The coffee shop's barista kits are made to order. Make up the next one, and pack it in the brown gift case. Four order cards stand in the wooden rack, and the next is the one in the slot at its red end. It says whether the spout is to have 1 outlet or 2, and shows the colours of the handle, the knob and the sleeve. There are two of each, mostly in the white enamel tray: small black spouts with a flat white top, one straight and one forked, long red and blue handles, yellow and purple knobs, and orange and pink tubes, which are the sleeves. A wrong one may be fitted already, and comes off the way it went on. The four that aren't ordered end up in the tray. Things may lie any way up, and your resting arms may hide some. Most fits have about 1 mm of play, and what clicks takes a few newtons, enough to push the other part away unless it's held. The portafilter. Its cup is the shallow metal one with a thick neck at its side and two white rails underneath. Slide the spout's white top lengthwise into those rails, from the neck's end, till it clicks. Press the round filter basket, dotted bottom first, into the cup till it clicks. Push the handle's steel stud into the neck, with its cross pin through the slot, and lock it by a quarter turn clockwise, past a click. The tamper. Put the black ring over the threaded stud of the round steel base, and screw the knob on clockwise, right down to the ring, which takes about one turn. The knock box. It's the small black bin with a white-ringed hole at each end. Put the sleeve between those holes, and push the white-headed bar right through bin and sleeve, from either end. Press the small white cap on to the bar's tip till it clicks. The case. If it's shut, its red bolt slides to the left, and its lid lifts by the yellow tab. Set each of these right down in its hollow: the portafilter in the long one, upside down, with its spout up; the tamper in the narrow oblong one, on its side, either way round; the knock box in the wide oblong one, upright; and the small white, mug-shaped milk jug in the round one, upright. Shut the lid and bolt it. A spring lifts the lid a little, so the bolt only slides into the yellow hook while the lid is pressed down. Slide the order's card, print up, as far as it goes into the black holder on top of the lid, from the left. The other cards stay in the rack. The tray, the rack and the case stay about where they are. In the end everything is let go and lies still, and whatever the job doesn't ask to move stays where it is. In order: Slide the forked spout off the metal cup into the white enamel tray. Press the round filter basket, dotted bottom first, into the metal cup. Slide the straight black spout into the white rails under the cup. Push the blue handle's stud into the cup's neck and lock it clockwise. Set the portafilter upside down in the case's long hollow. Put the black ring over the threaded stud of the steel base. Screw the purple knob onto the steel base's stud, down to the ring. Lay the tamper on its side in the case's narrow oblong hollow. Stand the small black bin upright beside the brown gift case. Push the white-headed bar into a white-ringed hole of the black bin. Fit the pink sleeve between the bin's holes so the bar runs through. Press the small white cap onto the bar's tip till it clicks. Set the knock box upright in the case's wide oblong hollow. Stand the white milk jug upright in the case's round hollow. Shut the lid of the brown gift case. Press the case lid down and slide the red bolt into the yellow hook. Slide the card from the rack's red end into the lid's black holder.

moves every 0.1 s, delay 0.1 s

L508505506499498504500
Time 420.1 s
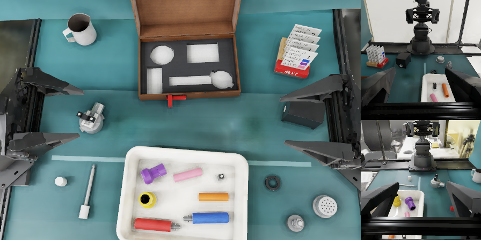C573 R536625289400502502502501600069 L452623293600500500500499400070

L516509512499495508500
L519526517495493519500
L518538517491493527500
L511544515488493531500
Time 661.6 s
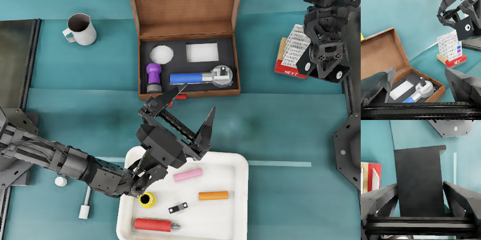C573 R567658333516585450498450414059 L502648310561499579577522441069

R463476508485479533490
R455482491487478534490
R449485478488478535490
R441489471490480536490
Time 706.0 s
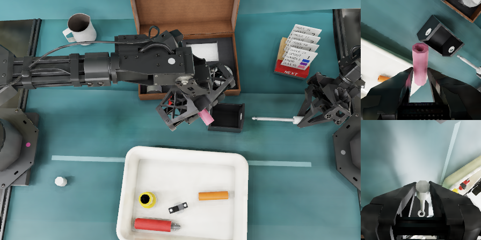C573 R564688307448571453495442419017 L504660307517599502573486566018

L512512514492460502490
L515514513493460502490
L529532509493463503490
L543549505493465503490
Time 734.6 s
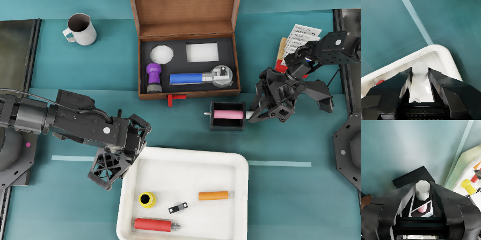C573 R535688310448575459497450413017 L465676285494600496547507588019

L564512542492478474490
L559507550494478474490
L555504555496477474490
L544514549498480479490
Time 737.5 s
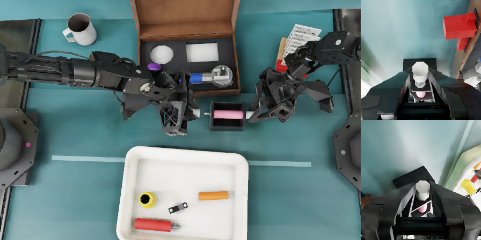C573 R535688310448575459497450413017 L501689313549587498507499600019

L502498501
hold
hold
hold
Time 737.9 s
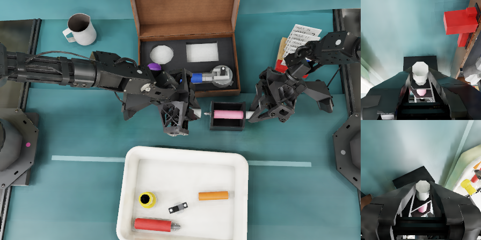C573 R535688310448575459497450413017 L502688313550587498507499600019

hold
hold
hold
L503501500
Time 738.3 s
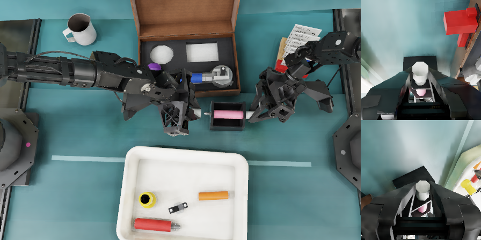C573 R535688310448575459497450413017 L502688313549587498507499600019

L507501500
L508501500
L507501499501500501490
L508501498
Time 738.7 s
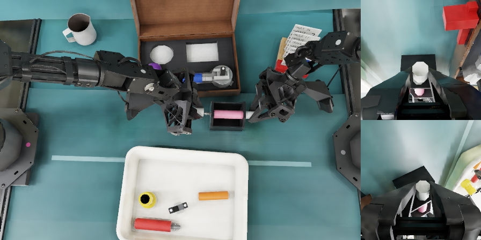C573 R535688310448575459497450413017 L504688314549587498506499600019

L510500497
L512500498
L513500500
L509499499
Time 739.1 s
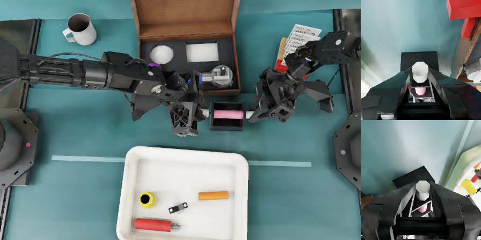C573 R535688310448575459496450414017 L508688313548587499506498600019

L504499500
L503498500
L502499499
L502498500
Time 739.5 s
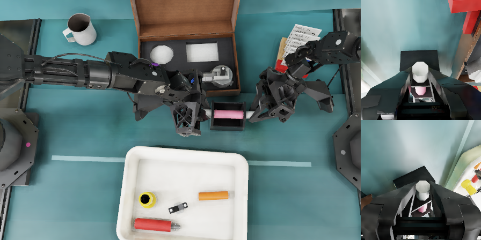C573 R535688310449575459496450413017 L508689313548588498506498600019

L502498500
L502498500
L502498500
L502498500
L502498500
L502498500
L502498500
L502498500
L502498500
L502499499
L501499499
L501500500
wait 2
R500500500500500500515 L500500500500500500515
R500500500500500500515 L500500500500500500515
R500500500500500500512 L500500500500500500512
L496503499
R502489513503503502500 L493484501501500499500
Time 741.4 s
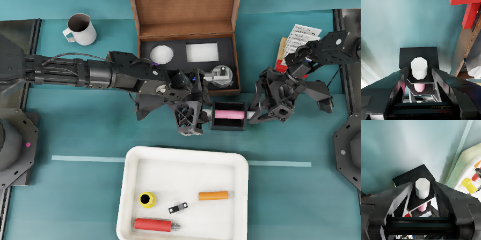C573 R535688310448575459496449414030 L509688313549587499506498600033

R503478527506506505500 L491464503501499495500
R508471528506505504500 L478453505501499496500
R513469522504502502500 L465455506500498499500
R506480493503491496500 L444471510499497504500
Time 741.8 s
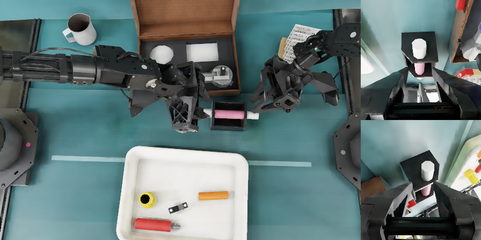C573 R537679317443574465495454411030 L505675313553585499506497600033

R498491471503483492500 L428485514499496506500
R495505492508496489500 L422495512499496505500
R497512525514512488500 L423501507499498503500
R499509533512514493500 L425507501
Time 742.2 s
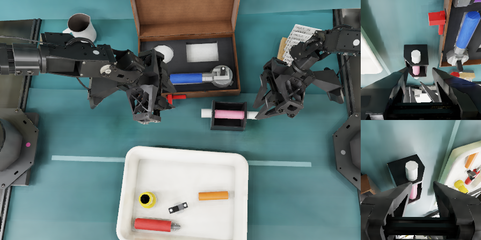C573 R537680314455583468493461408030 L481670316550587500504498600033

R498503520507507498500 L426512498
R486493514506499502480 L447515495499500502500
R473484516507495505480 L469518494499502503500
R466478515512483507488 L484516495499502503500
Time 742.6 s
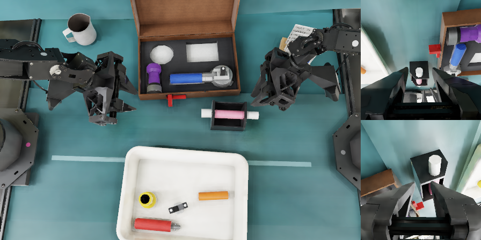C573 R533678320453585477490469406012 L464672315550587499506497600033

R465477514517472508500 L489511498
R467475512520467508500 L492508500
R468475512520466508500 L493507501
R480482508517469505500 L493508501
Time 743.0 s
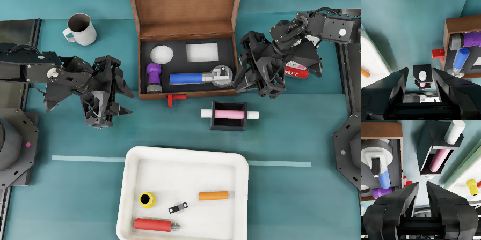C573 R522669324452585477529491405010 L463673314550587499507497600033

R494490506515473502500 L492508501
R500497504509484500500 L494506501
R499499504504493499500 L496504501
R498500503502497500500 L498503500
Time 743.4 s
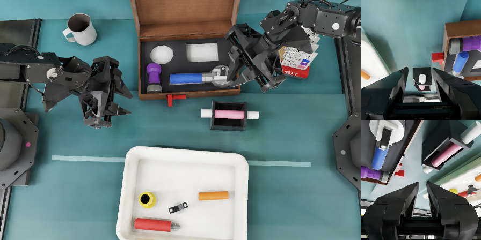C573 R521666325456587476549501413010 L461674314549587499506498600033

R497500503 L499502499
R497500503
R497500503
R498500502
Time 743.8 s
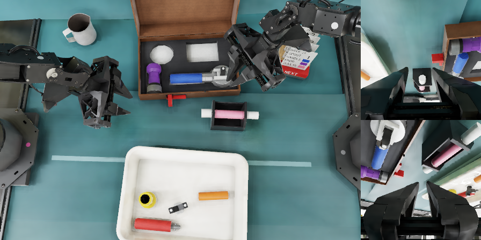C573 R521666325456587476550502414010 L461674314549587499506498600033

R499500502
R499499502
hold
hold
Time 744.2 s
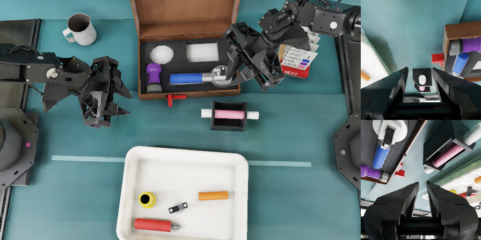C573 R520666325456587477551503414010 L461675314548588499507498600033

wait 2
R487492502503497502500
R474482505506494505500
R469475504512482507500
R470472504517473507500
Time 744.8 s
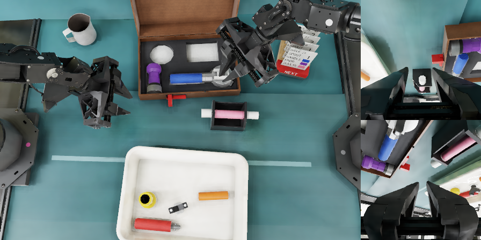C573 R513661327454586479558512420010 L461675314548588499506498600033

R472469504520468507500
R473469504521467506500
R474468503521467506500
R474467502522467505500
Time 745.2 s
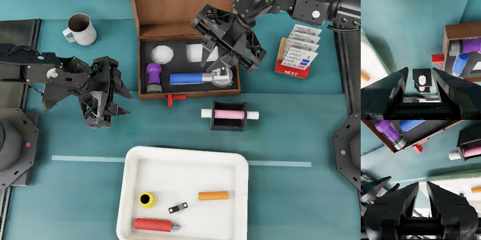C573 R504651329455587483583534455010 L461675314548588499506498600033

R475466501522468505500
R476464501523468505500
R477464500523468505500
R479464499524468505500
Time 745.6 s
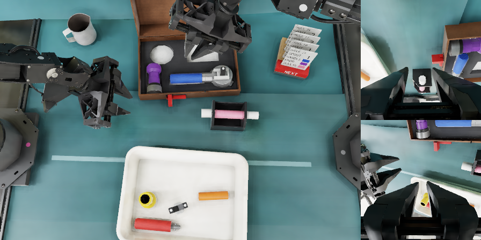C573 R495640329455589489589545503010 L461675314548588499506498600033

R483471497523468502500
R487479496522468499500
R499503492518467492500
R508523488516467486500
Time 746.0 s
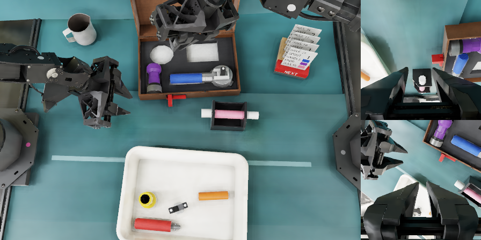C573 R491635328460592494578537550010 L461675314548588499506498600033

R520541487512467481500
R527550485509467478500
R534556485505469476500
R538556484503469475500
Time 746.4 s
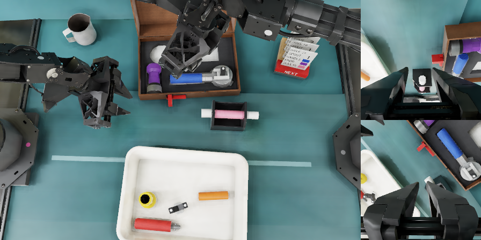C573 R499651324486599494556512582010 L461675314548588499506498600033

R543552483501469475500
R546548484499469475500
R547543489498471476500
R548539494497474477500
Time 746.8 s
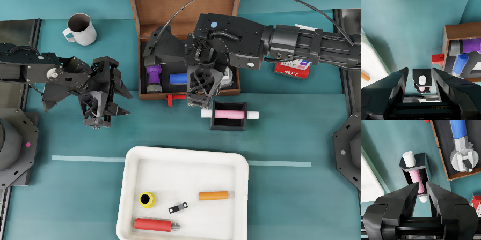C573 R513669319518598495521501598010 L461675314548588499506498600033

R530528500499483488500
R511517503501491498500
R501508502501496502500
R502503500
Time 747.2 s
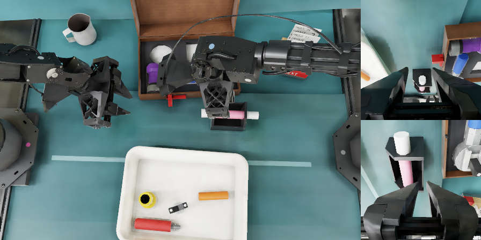C573 R519676320526597498506500600010 L461675314548588499506498600033

R503501499
R504500499
R504500499
R504500499
R503500499
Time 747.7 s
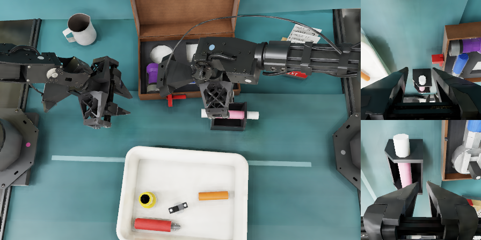C573 R519677320526596498505500600010 L461675314548588499506498600033

R502499499
R501498499
R500498500
R500498500
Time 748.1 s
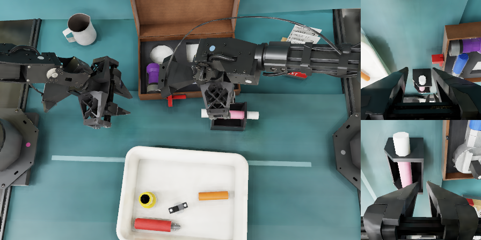C573 R520677319527596498505501600010 L461675314548588499506498600033

R500498500
R500498500
R499498500
R499498500
R499498500
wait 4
R508509498499501497500
R516518496498501494500
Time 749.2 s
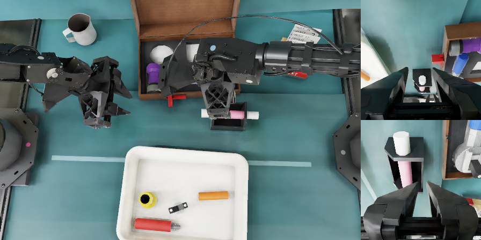C573 R520677319527596498505501600010 L461675314548588499506498600033

R514526497499500496500
R508529499500500499500
R502526501500501501500
R500523502500501501500
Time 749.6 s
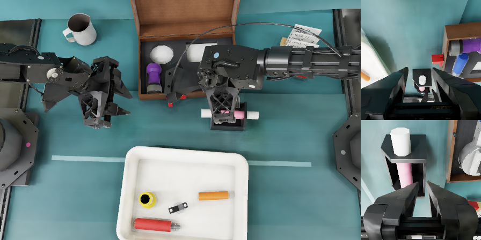C573 R523683319527596498505501600010 L461675314548588499506498600033

R500518502
R501514502500501500500
R502512501
R503510501
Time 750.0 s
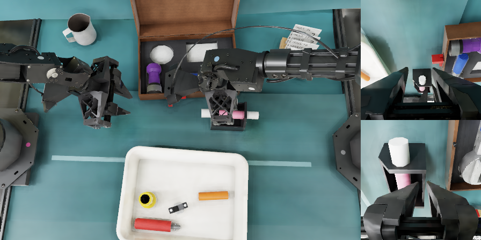C573 R522686319524597499505500600010 L461675314548588499506498600033

R504509501
R503508501
R503508501500501497490
R503507501500501498490
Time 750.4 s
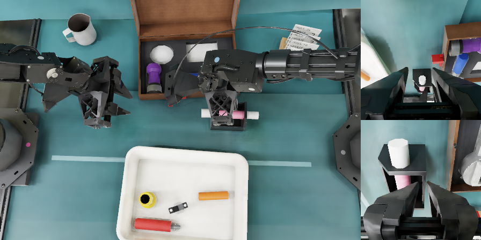C573 R522687319525597499505500600003 L461675314548588499506498600033

R502504501
R502504500
R502504500
R502504500
